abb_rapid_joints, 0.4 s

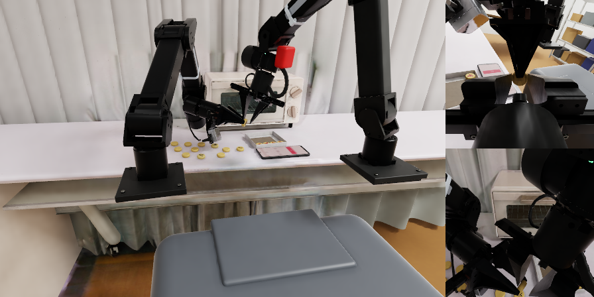R joints 30 104 68 -45 -19 64, 267 -15 119, -7 34 -94, 53 81 26, 22. L joints -18 146 94 -91 69 -47, 276 1 112, -52 -83 -18, -84 48 24, 25. Camera -470 174 352, 91 -14 -40, -15 -99 0
T_ROB_R: MoveAbsJ [30.4,103.6,67.5,-45.2,-19.5,63.5], vmax, fine, tool0;
T_ROB_R: g_MoveTo 22.1;
T_ROB_L: MoveAbsJ [-17.6,145.5,93.9,-91.4,68.7,-47.0], vmax, fine, tool0;
T_ROB_L: g_MoveTo 24.7;

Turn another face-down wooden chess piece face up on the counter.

T_ROB_R: MoveAbsJ [30.5,102.7,65.1,-40.8,-20.5,64.3], vmax, fine, tool0;
T_ROB_R: g_MoveTo 4.7;
T_ROB_L: g_MoveTo 20.9;
